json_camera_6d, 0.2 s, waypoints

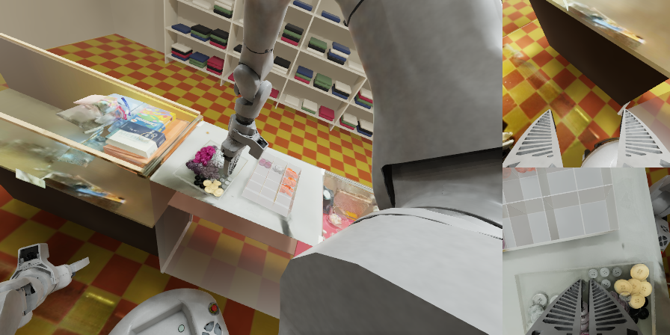R -86 18 765, -28 67 69, -48 53 -70, 10. L -605 324 648, -47 23 85, 84 -18 51, 119. Base. Head -34 51. Camera 586, 27 -66 -70
{"right": {"position": [-0.086, 0.018, 0.765], "rotation": [0.832, 0.527, -0.174, -0.480, 0.527, -0.701], "gripper": 0.010}, "left": {"position": [-0.605, 0.324, 0.648], "rotation": [-0.269, -0.958, 0.105, 0.840, -0.180, 0.512], "gripper": 0.119}, "base": [0.000, 0.000, 0.000], "head": [-0.587, 0.896]}

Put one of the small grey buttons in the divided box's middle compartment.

{"right": {"position": [-0.087, 0.016, 0.769], "rotation": [0.831, 0.529, -0.172, -0.482, 0.532, -0.696], "gripper": 0.011}, "left": {"position": [-0.605, 0.325, 0.648], "rotation": [-0.269, -0.957, 0.105, 0.840, -0.180, 0.511], "gripper": 0.119}, "base": [0.000, 0.000, 0.003], "head": [-0.586, 0.896]}
